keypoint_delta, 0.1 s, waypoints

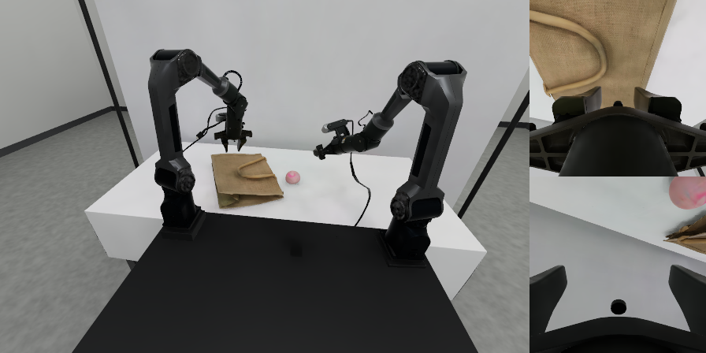R 246 396 841, -28 50 82, -91 13 -40, 99. L -132 402 862, -16 93 32, -95 -6 -32, 43. Camera 577, 0 53 85, 100 0 0

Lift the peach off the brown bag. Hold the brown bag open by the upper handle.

R467553511484496503488492493 L524540513497498494487502494
